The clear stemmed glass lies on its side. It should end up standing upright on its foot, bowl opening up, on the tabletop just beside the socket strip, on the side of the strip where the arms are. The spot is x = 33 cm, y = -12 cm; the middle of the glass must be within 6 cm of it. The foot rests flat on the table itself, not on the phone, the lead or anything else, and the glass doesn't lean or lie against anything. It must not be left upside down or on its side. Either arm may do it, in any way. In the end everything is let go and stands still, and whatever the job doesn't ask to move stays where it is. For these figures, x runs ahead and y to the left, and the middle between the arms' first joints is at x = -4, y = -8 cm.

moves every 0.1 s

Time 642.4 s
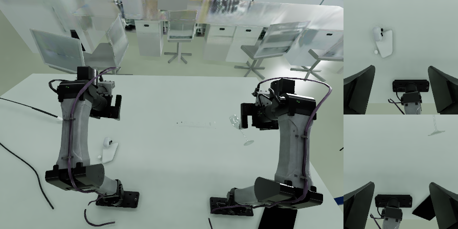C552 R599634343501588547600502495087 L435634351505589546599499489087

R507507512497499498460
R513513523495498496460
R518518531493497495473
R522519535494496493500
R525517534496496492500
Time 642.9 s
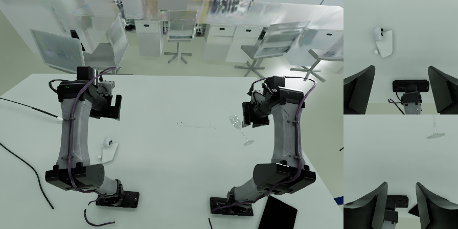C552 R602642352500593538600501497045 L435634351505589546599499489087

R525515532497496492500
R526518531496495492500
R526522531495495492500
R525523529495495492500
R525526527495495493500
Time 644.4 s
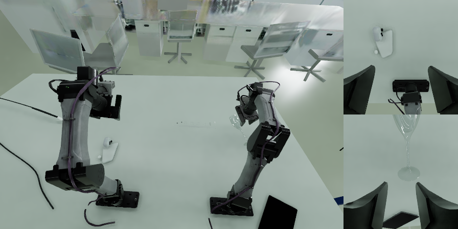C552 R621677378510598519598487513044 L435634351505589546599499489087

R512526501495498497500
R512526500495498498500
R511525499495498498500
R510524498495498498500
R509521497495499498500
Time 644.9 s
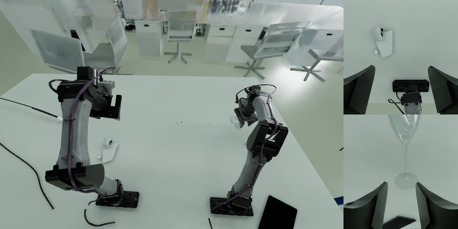C552 R623683380511598517598486515044 L435634351505589546599499489087

R509519498495499498500
R509519497495499498500
R509519496494499498500
R508518495494499498500
R507515495495499498500
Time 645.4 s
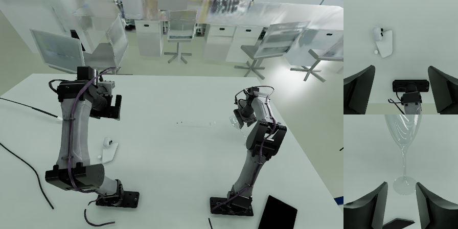C552 R624686381512598516598485516044 L435634351505589546599499489087

R506512495495499499500
R506510494495499499500
R506510494495500499500
R506509494496500499500
R506509494496500499500
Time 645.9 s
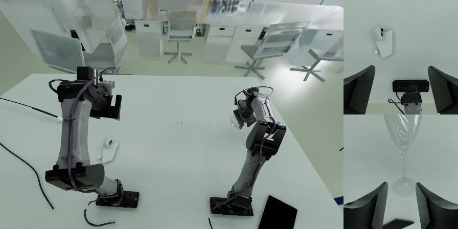C552 R624687381512598515597485517044 L435634351505589546599499489087

R505507494496500499500
R503506495497500499500
R501504496
R499501497
hold
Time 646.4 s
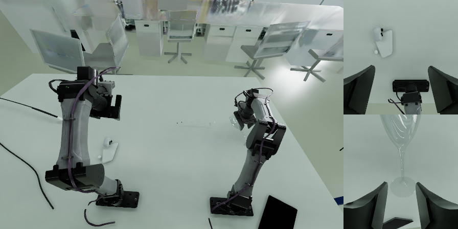C552 R626689380513598513597485517044 L435634351505589546599499489087

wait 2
R503512496492500498500
R506523492485500496500
R506521493486500497500
R505519493488500497500
R504510494492500498500
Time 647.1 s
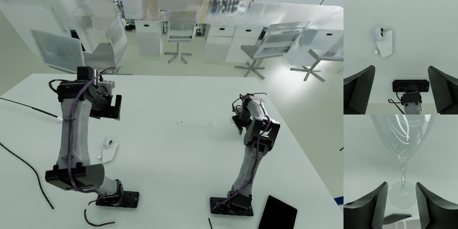C552 R628700377515599498597485519044 L435634351505589546599499489087

R504507498495499497500
R503508499496499498500
R502506499497499498500
R502506500
R502506501
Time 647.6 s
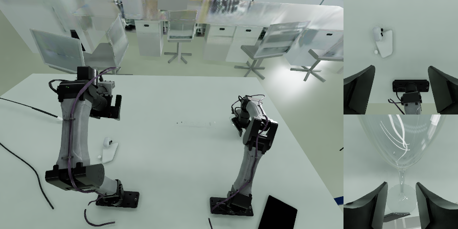C552 R629703377517598494597484520044 L435634351505589546599499489087

R502508501
R502511500
R502512499
R502512500
R502508501
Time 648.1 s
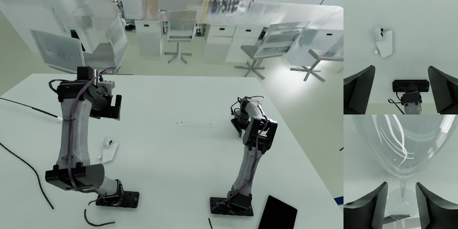C552 R629706377517598494597484520044 L435634351505589546599499489087

R502506501
R502504500
R502503500
R502503499
R502502500
R502502500
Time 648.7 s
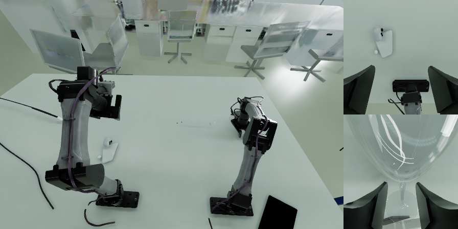C552 R630707377518598494597484520044 L435634351505589546599499489087

hold
hold
hold
hold
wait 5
R500498501500500500460
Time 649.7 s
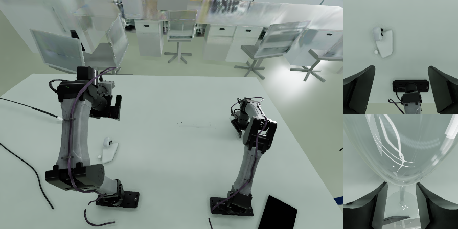C552 R630708376518598494597484520035 L435634351505589546599499489087

R500498501500500500460
R500498501500500500474
R499499500500500501494
R499499500500500501494
R499499500500500501494
R499481500507500502494
R499464500513500504494
R498465500513500504494
